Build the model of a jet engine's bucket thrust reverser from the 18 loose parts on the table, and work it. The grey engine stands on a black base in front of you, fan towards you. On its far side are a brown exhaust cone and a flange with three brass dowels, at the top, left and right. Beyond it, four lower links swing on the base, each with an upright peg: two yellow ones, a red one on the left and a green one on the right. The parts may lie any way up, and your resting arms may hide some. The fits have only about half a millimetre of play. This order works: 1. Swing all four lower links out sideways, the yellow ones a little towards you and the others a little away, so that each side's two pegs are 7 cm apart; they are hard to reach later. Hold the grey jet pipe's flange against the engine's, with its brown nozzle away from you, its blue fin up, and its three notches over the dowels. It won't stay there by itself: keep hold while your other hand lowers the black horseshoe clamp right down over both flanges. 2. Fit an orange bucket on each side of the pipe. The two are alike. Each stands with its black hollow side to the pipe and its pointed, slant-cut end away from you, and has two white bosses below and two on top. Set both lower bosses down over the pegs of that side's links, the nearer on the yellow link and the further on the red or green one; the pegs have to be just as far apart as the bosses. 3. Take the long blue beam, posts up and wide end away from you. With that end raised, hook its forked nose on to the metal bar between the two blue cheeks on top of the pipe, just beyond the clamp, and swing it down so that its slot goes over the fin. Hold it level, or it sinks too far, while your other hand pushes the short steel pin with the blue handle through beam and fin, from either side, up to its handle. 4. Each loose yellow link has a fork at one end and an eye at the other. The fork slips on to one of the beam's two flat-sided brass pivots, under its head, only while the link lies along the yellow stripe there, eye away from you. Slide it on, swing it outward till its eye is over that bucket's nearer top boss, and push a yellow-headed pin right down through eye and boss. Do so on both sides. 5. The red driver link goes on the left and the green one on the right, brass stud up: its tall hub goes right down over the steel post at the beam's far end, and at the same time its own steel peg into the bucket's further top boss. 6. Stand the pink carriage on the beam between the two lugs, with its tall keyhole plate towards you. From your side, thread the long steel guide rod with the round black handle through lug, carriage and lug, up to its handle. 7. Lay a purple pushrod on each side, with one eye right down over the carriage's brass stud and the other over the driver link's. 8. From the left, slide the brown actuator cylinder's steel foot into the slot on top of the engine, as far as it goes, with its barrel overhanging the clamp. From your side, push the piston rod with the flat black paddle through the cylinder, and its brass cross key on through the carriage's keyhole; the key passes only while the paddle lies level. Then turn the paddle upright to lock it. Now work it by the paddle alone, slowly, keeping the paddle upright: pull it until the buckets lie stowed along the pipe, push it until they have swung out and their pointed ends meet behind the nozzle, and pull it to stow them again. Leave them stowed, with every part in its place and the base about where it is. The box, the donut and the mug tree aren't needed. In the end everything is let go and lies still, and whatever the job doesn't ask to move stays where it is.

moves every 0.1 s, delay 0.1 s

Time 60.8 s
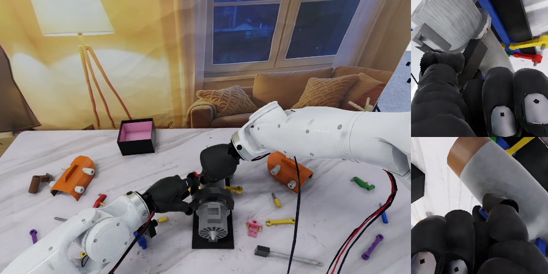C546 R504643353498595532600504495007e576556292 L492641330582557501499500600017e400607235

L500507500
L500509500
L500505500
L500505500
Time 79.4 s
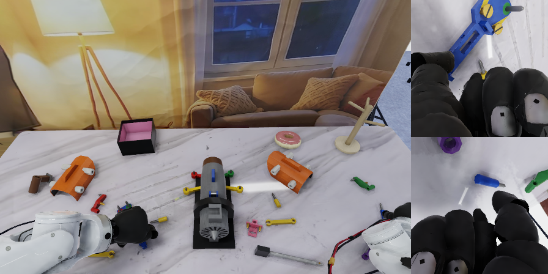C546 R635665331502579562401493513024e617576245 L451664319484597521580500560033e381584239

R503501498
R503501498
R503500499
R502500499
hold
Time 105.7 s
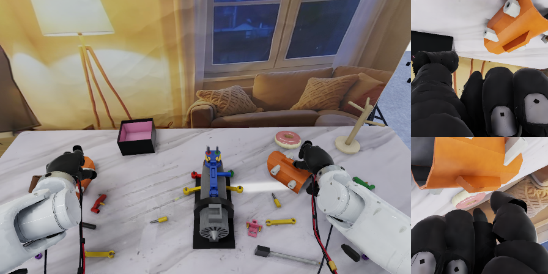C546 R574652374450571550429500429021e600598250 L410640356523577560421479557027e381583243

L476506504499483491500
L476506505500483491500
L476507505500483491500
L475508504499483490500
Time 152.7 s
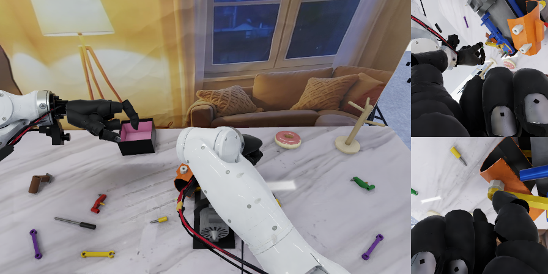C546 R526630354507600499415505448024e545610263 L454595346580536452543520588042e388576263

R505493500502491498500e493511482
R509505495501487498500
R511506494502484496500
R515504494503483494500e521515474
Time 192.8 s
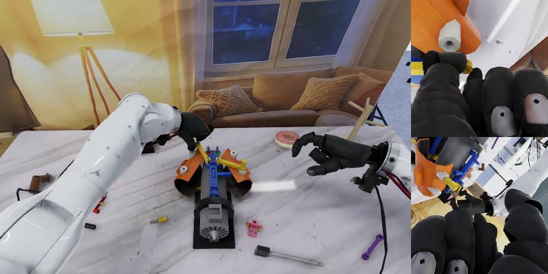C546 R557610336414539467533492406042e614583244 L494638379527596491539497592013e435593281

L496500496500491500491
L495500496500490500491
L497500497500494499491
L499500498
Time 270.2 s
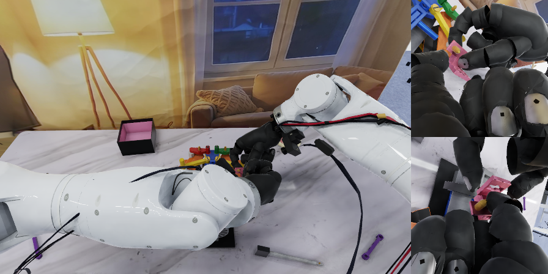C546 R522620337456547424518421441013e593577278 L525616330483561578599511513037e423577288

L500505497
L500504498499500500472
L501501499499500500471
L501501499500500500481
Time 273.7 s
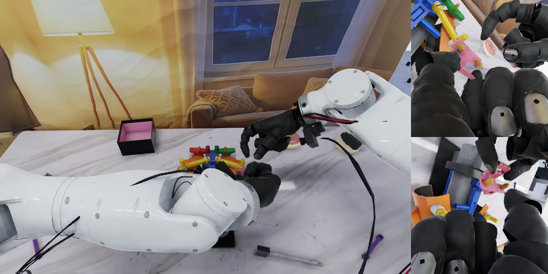C546 R531612343444550434526435429041e600575272 L525618329483561578599511513023e422577288

R524500492512504512500 L495500505495500499490
R524500492512504512500 L490500511490501498490
R524501491512504512500 L482497521487501496490
R523501492512504513500 L479497524484501495490
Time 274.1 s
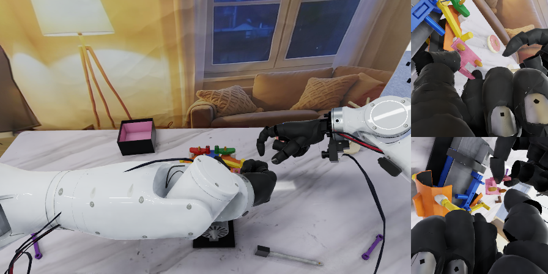C546 R540611341432551447532456417041e609578260 L523619331486569571599510509023e419576288

R524502492512504513500 L476497527483501496490
R524503492512504512500 L476497528483501496490
R523503492511504511500 L476499528483501495490
R522503493511504511500 L477502527482501495490
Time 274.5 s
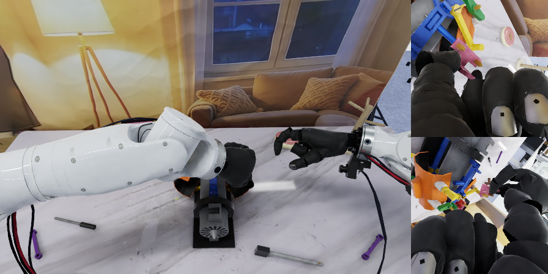C546 R549610338421546460534479408041e614578250 L515619339494586551600505503023e413570287

R521503494508503508500 L477506526483501496490e501480506
R519503495504502505500 L480508524485501497490e506479508
R513501498502501503500e499506494 L485507518490500499490
R507501499e498508496 L492509511495500500490
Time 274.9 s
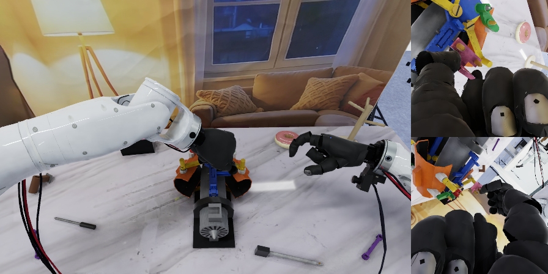C546 R557611336415541467533492406041e615579245 L507622349500596528600500500023e413564289

L496512505
L497513503498500500490e503494503
L497511502e503492503
L497508504
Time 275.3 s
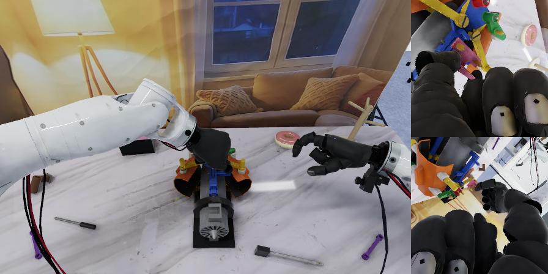C546 R557610336415540467533493406041e615581244 L506626350501597525600499500023e415563290

L499504502
L500504500
Re497507498 L501506500
Re496508498 L501509499e503496502
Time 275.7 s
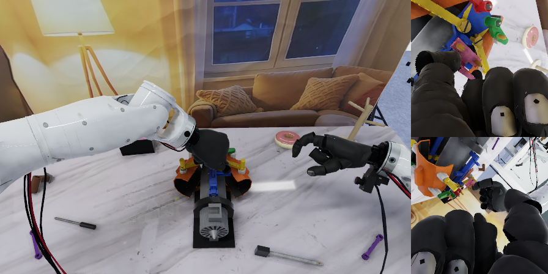C546 R557611336415541467533492406041e615581244 L505627351500597525600500500023e415562290

L501508499e503495502
L499504500
hold
hold
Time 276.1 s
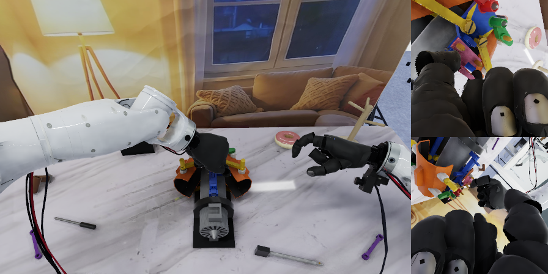C546 R557610336415540467533493406041e614583244 L505630351500597525600500500023e416561291

hold
hold
hold
hold
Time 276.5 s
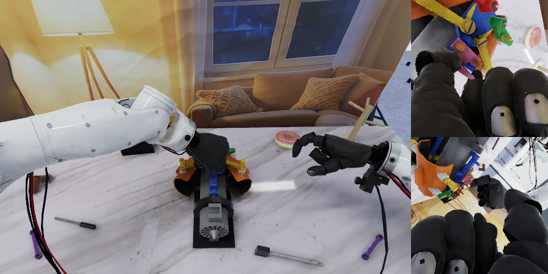C546 R557610336415540467533493406041e614583244 L505630351500597525600500500023e416561291

hold
L500502501500499500490
L500503503500497501490
L501504502
L501502499
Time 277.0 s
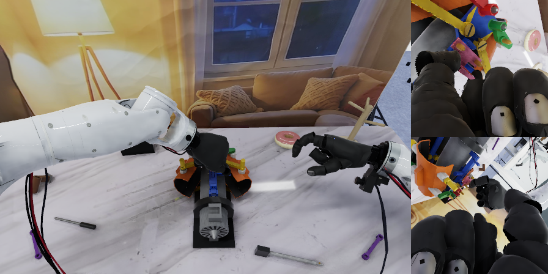C546 R557610336415540467533493406042e614583244 L505630351499597525600500502023e416561291

L500503499
L500504499
L500506500
L500506499e502496501
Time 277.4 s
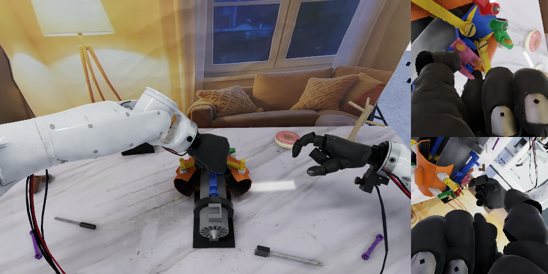C546 R557610336415540467533493406042e614583244 L505632352499597525600500502023e417561291

L500504499e501495501
hold
hold
hold
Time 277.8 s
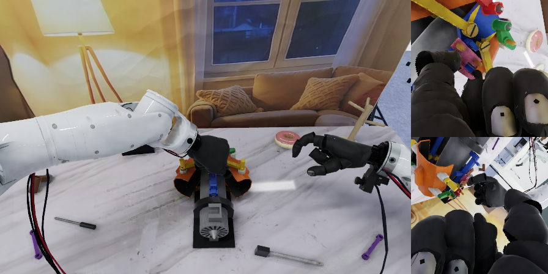C546 R557610336415540467533493406042e614583244 L505633351499597525600500502023e417561291

R500494501499497498500 L499501500500500500518
R499488501498494496500 L500501500500500500518
R499478504499492494500 L499500501500500500514
R498475505498490493500 L499500502
R498473507499490493500 L499499504
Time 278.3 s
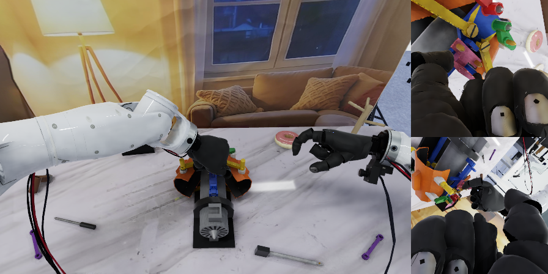C546 R557606335421545457541486410042e613581248 L505633352499597525600500502034e417561291

R498474507499490493500 L499498505
R498478507499493495500e490497522 L500495503
R497480509500495497500e490498519 L500493500
R498487506 L501489497
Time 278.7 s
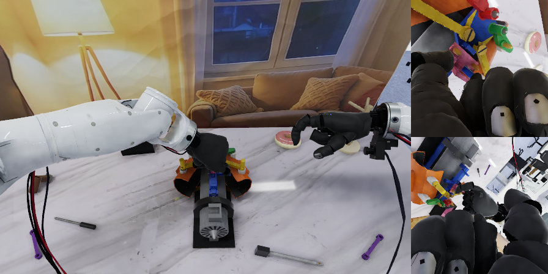C546 R556598337432550446551479417042e610579257 L505631353499597525600501502034e418559291

R499492504 L500485497
L499480496e494485499
L499477495e493483499
L488486495501496501500
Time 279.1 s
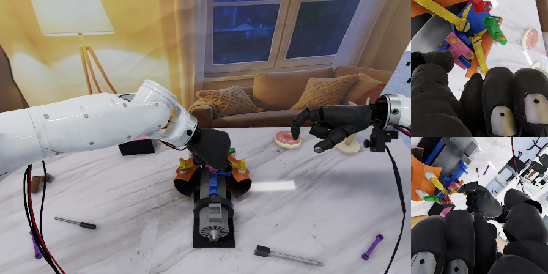C546 R556596338433550446551479417042e609579259 L506625351499597525600500502034e415557291

L479497495500492501500
L470503493499489500500
L466504490499487499500
L478504493500492500500
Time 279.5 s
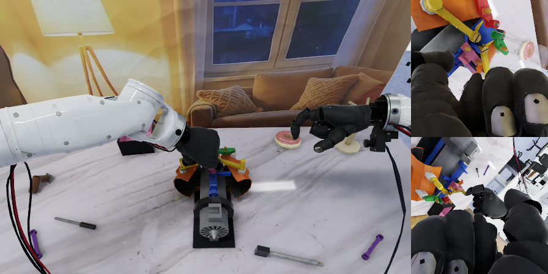C546 R556596338433550446551480417042e609578259 L497624349495597524599501515034e408555287

L479504492499492500500
L475505492499490500500
L472506493499490500500
L478505493499492500500
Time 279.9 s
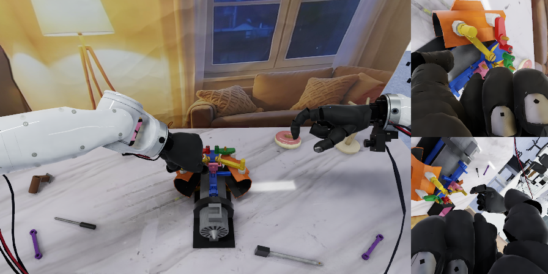C546 R556596338433550446551480417042e609578259 L487625346492597523596501528034e399556282

L482505493499493500500
L485505494500494500500
L488505495500495500500
L490504496499496500500
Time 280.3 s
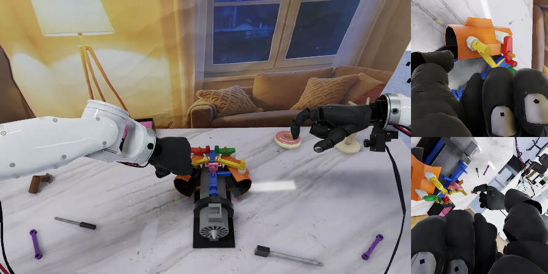C546 R556596338433550446551480417042e609578259 L480627344490597522593501537034e394556277

L491503497499497500500
L492502497500497500500
Re503495500 L492503497500497500500
Re503495500 L492503497499497500500
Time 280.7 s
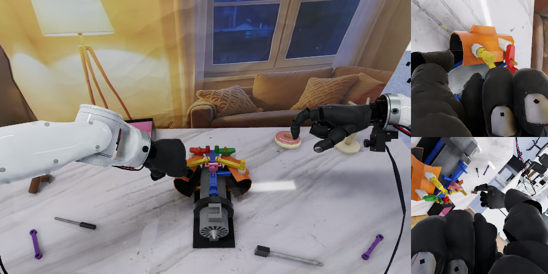C546 R556596338432550446551480417042e609578259 L477627344489597521591501541034e392556275

L493503498
L496502498
L498501499
hold
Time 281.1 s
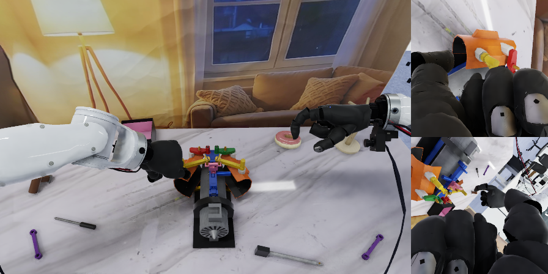C546 R556596338433550446551479417042e610577259 L475628343489597520590502543034e391556274

hold
hold
hold
hold
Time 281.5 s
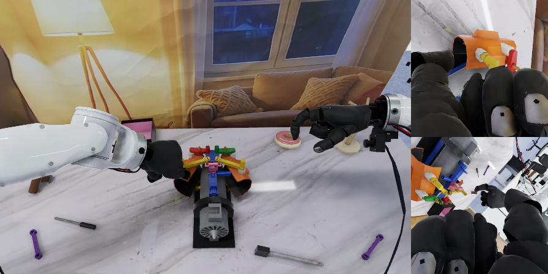C546 R556596338433550446551479417042e610577259 L475628343489597520590502543034e391557274

L501501499e500502500
L502502499500499499500e500506499
L504504499500498498500e499511498
L505506499500497496500e499517496
L506509499500495495500e499522494
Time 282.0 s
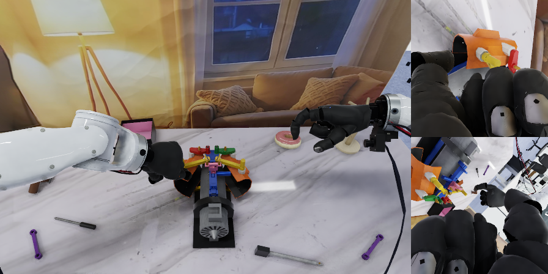C546 R556596338433550446551479417042e610577259 L477629343491597520589499545034e391561273

L504511499499494495500e499526491
L501513498499493495500e498529488
L496514499499491494500e498531484
L491517499498489494500e497532480
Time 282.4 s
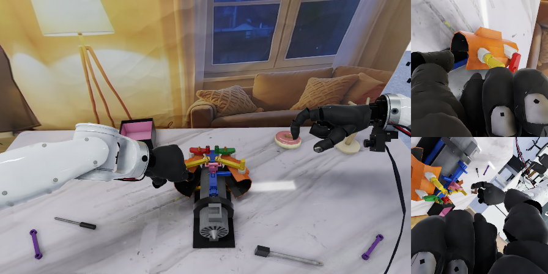C546 R556596338433550446551479417042e610577259 L477633343495598520585494553034e390570269

L484519499498487495500e497532477
L476522498497485496500e497531472
L469524497497484497500e496529469
L462526495497483498500e496526466
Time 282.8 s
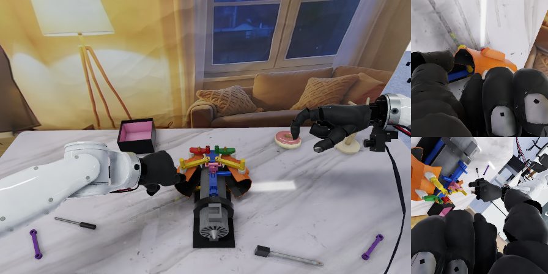C546 R556596338433550446551479417042e610577259 L469640343497599517573490568034e389582260

L455528492496482500500e496523464
L449530489496482502500e496519463
L445529486496482503500e496515463
L442528482496483504500e496511463
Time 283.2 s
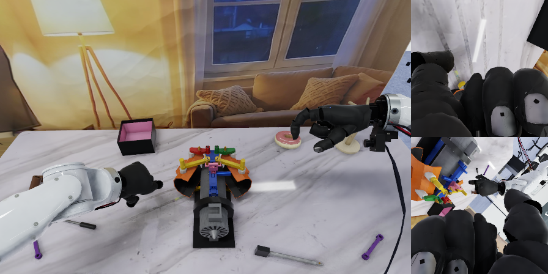C546 R556596338433550446551479417042e610577259 L451651341493599512554494584034e387590246

L442525480496484505500e496507465
L444523478496485505500e496504468
L449519478497487505500e497502471
L454516479497489505500e498500475
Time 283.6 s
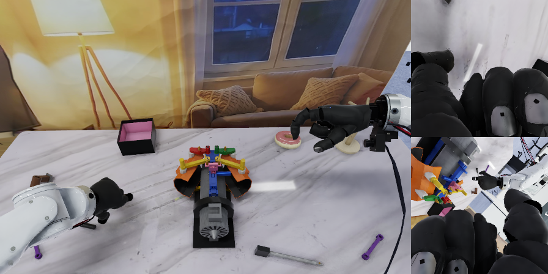C546 R556596338433550446551479417042e610577259 L428660334484599505535501594034e386593234

L462512482497491505500e498499481
L472508487498493504500e499499487
L484504492499496502500e499499492
L494501496e500500496
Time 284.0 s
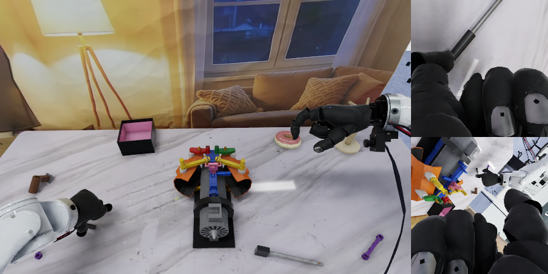C546 R556596338433550446551479417042e610577259 L414664328478597500524506597034e385593226

L498500499
hold
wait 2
L500500500500500500493
L500500500500500500493
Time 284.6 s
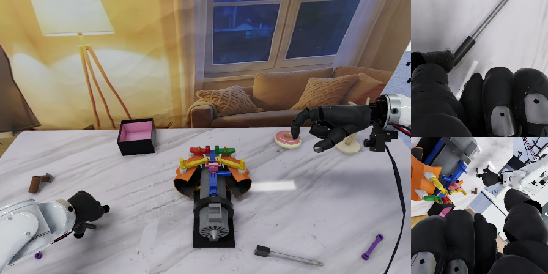C546 R556596338433550446551479417042e610577259 L413665327477597499523506597033e385593225

hold
hold
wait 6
L498506501
L496513502
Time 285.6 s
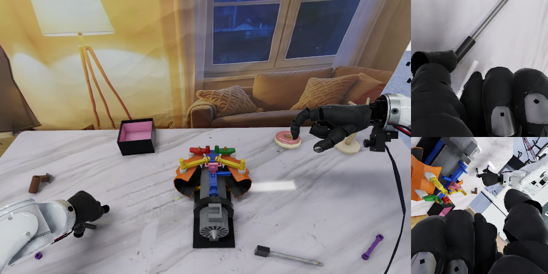C546 R556596338433550446551479417042e610577259 L413665327477597500523506597029e385593226

L496517502499501501500
L496516501
L497513501
L498507501
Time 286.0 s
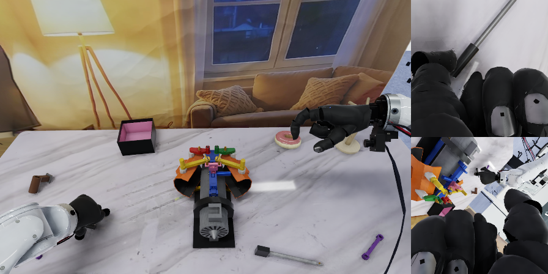C546 R556596338433550446551479417042e610577259 L411671328476597499524507597029e387595226

L499506501
L498506501
L498508500
L499505501
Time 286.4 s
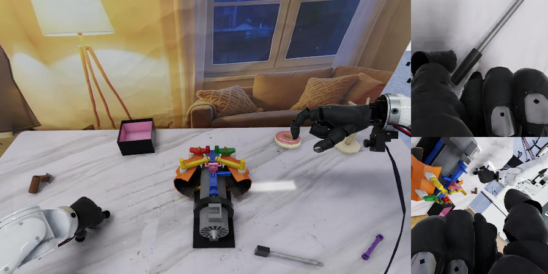C546 R556596338433550446551479417042e610577259 L411674328476597499524507597029e387596227

L502504500501500500490
L504506499500500500490
L504505498
L503504498499500500483
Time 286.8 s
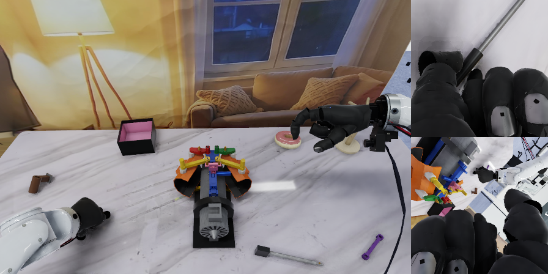C546 R556596338433550446551479417042e610577259 L411675328476597500524506597018e388597227

L503504498500500499483
L502502499500500500494
L501502498499500500494
L501502498499500500494
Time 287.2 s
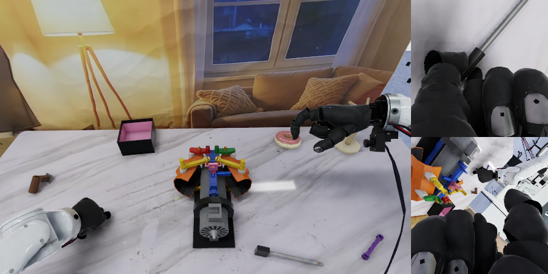C546 R556596338433550446551479417042e610577259 L412675328476597500524506597010e388597227

L501502498
L501502498
L501502498
L501502498
L501502498
L501502498
L501502498
L501502498
L501502498
L501502498
L501502498
L501502498
L501487498
L501473498
L511459499501509501494
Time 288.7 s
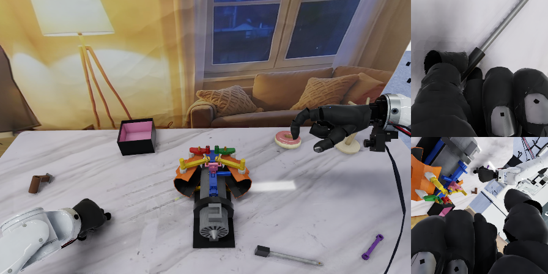C546 R556596338433550446551479417042e610577259 L413672327477597498524508597010e386595227

L522454498501517503494
L533457494500520503494
L537460493500519503494
L535467494500517503494
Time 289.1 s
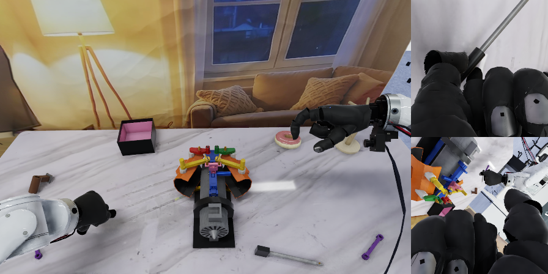C546 R556596338433550446551479417042e610577259 L423658324474597502545510589010e382589227

L532473496501515502494
L530477496501513502494
L530479495500513502494
L532480495500513501494
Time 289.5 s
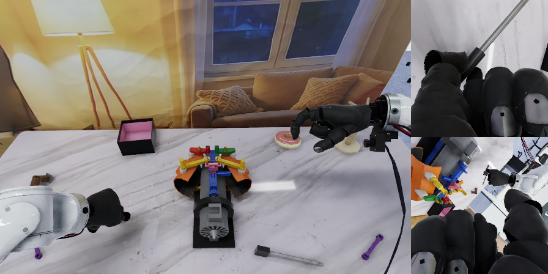C546 R556596338433550446551479417042e610577259 L436649320472596506562514577010e382588230

L533480496501513501494
L533481495501513501494
L534482495501514501494
L534483495501513501494e504500522
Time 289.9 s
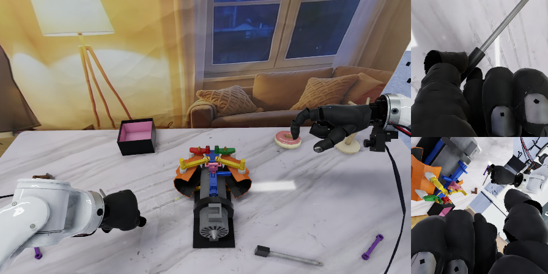C546 R556596338433550446551479417042e610577259 L448643316471595510575517564010e384590235

L535484495500513501494e504498525
L533484495500514502494
L533484496501513502494
L535486495501513501494
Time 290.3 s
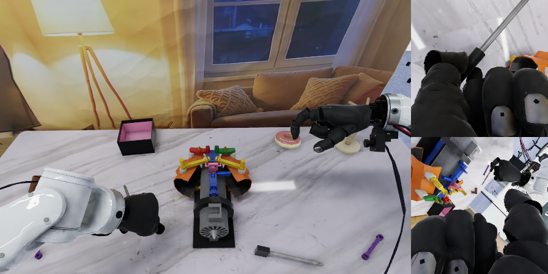C546 R556596338433550446551479417042e610577259 L462639312471595513586520548010e387591243

L536487494501513501494e509495530
L536487494501513501494e508490533
L533488496501514502494
L535489495500514502494
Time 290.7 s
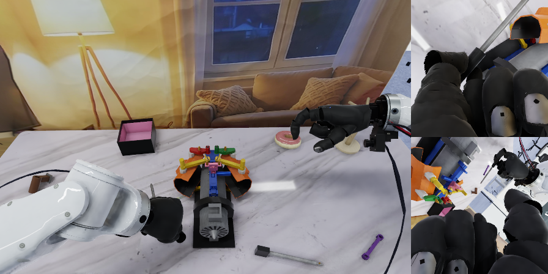C546 R556596338433550446551479417042e610577259 L476635308472594518593522530010e392591254

L535490495500512501494
L536491495501513501494e517489533
L535493494501513501494e517484535
L533493495501513502494
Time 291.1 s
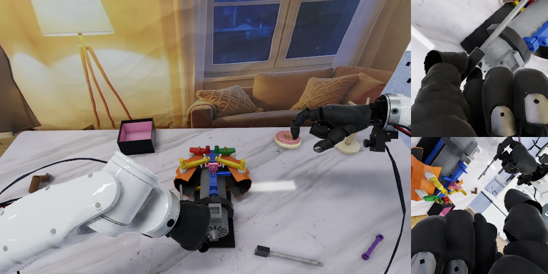C546 R556596338433550446551479417042e610577259 L492633304474594522596525510010e401591266

L521494498500508501494
L518497499
L519499499501501500494e510486518
L521500496e510483520
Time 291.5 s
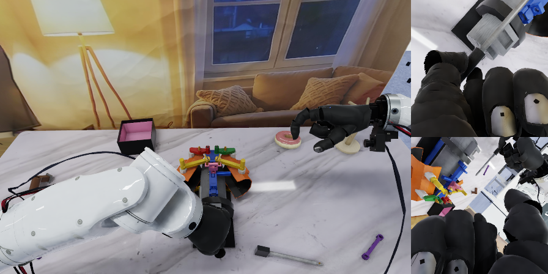C546 R556596338433550446551479417042e610577259 L501632301475594522597525502010e407589273

L514499501
L513498501
L509498500501501500494e505487512
L504501501e500483510
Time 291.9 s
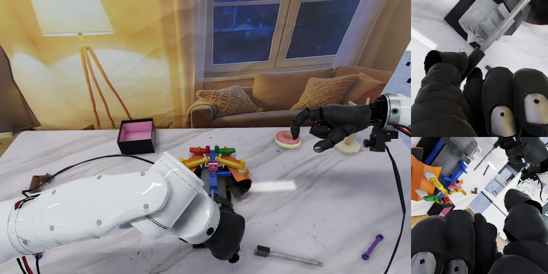C546 R556596338433550446551479417042e610577259 L505633301475594523597526501010e410586278

L500503505
L498505506
L499505504
L500506503e497488505
